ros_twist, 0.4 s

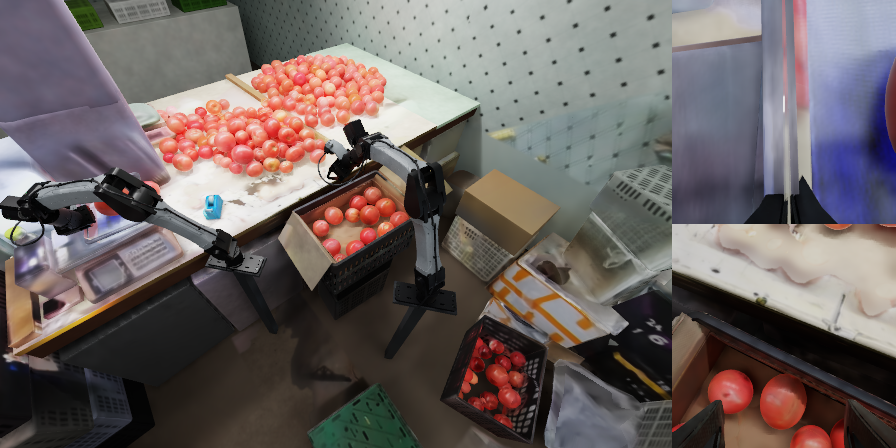R 350 45 205, 19 62 -76, 96 -29 0, 62. L -30 840 150, 42 35 -84, 68 -73 4, 3. Camera -435 -122 891, 61 12 -78, 20 -98 0

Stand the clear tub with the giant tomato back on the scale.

right_twist: {linear: {x: 0.000, y: 0.000, z: 0.000}, angular: {x: 0.00, y: 0.00, z: 0.00}}
right_gripper: {position: 0.061}
left_twist: {linear: {x: -0.003, y: -0.001, z: 0.001}, angular: {x: 0.00, y: 0.01, z: 0.01}}
left_gripper: {position: 0.035}
